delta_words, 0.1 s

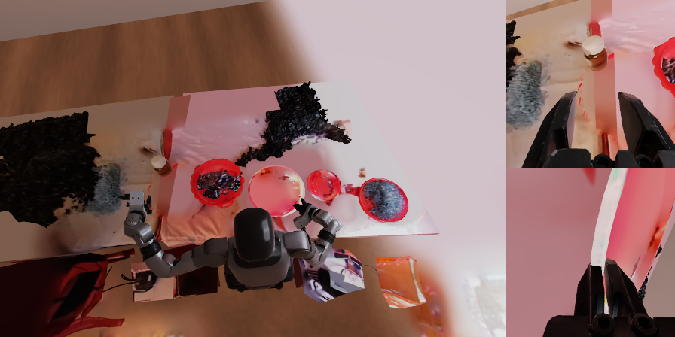R 173 1183 436, -55 64 54, -48 -77 42, 3. L -452 969 400, -12 51 85, 98 21 1, 36. Camera 1223, -2 88 47, 100 2 0

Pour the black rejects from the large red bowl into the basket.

R left 2 down 1 near 2 tipaway 0 close 3 L right 0 tipaway 0 open 1
